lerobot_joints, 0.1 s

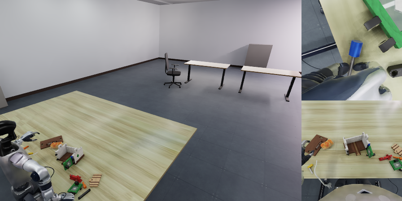R joints -29 -86 123 16 22 -9 -59, 103 -393 3, 1 10 -99, 95 -32 -2, 5, tips -6 85 130, -4 104 128, -11 81 87, -26 81 86, -39 85 77. L joints 52 85 2 -41 6 26 62, 240 250 214, 76 -24 -60, 64 16 75, 43, tips 0 69 136, -1 127 135, 12 82 88, 27 82 88, 40 85 79. Camera -206 -1270 1109, 76 50 -41, 55 -84 0
{"right_j1.pos": -28.6, "right_j2.pos": -86.2, "right_j3.pos": 122.8, "right_j4.pos": 16.1, "right_j5.pos": 22.0, "right_j6.pos": -8.6, "right_j7.pos": -59.2, "right_grip.pos": 6, "right_thumb_x.pos": -6.5, "right_thumb_y.pos": 84.6, "right_thumb_z.pos": 129.9, "right_index_x.pos": -3.6, "right_index_y.pos": 104.2, "right_index_z.pos": 128.4, "right_middle_x.pos": -11.5, "right_middle_y.pos": 80.7, "right_middle_z.pos": 86.5, "right_ring_x.pos": -26.4, "right_ring_y.pos": 81.3, "right_ring_z.pos": 85.7, "right_little_x.pos": -39.3, "right_little_y.pos": 84.9, "right_little_z.pos": 76.8, "left_j1.pos": 51.8, "left_j2.pos": 85.3, "left_j3.pos": 1.9, "left_j4.pos": -41.0, "left_j5.pos": 6.0, "left_j6.pos": 25.8, "left_j7.pos": 62.3, "left_grip.pos": 48, "left_thumb_x.pos": -0.2, "left_thumb_y.pos": 69.4, "left_thumb_z.pos": 135.7, "left_index_x.pos": -0.7, "left_index_y.pos": 127.5, "left_index_z.pos": 135.1, "left_middle_x.pos": 11.7, "left_middle_y.pos": 81.7, "left_middle_z.pos": 87.9, "left_ring_x.pos": 26.8, "left_ring_y.pos": 82.0, "left_ring_z.pos": 88.0, "left_little_x.pos": 40.1, "left_little_y.pos": 85.5, "left_little_z.pos": 79.3}

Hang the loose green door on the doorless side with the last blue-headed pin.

{"right_j1.pos": -29.1, "right_j2.pos": -86.1, "right_j3.pos": 122.6, "right_j4.pos": 15.7, "right_j5.pos": 22.0, "right_j6.pos": -7.8, "right_j7.pos": -58.9, "right_grip.pos": 0, "right_thumb_x.pos": -6.4, "right_thumb_y.pos": 84.5, "right_thumb_z.pos": 130.0, "right_index_x.pos": -3.6, "right_index_y.pos": 104.3, "right_index_z.pos": 128.4, "right_middle_x.pos": -11.5, "right_middle_y.pos": 80.7, "right_middle_z.pos": 86.5, "right_ring_x.pos": -26.4, "right_ring_y.pos": 81.3, "right_ring_z.pos": 85.7, "right_little_x.pos": -39.3, "right_little_y.pos": 84.9, "right_little_z.pos": 76.8, "left_j1.pos": 50.5, "left_j2.pos": 85.6, "left_j3.pos": 0.9, "left_j4.pos": -41.4, "left_j5.pos": 5.6, "left_j6.pos": 26.6, "left_j7.pos": 61.6, "left_grip.pos": 49, "left_thumb_x.pos": -0.1, "left_thumb_y.pos": 69.8, "left_thumb_z.pos": 135.7, "left_index_x.pos": -0.7, "left_index_y.pos": 127.3, "left_index_z.pos": 135.1, "left_middle_x.pos": 11.7, "left_middle_y.pos": 81.7, "left_middle_z.pos": 87.9, "left_ring_x.pos": 26.8, "left_ring_y.pos": 82.0, "left_ring_z.pos": 88.1, "left_little_x.pos": 40.1, "left_little_y.pos": 85.5, "left_little_z.pos": 79.3}
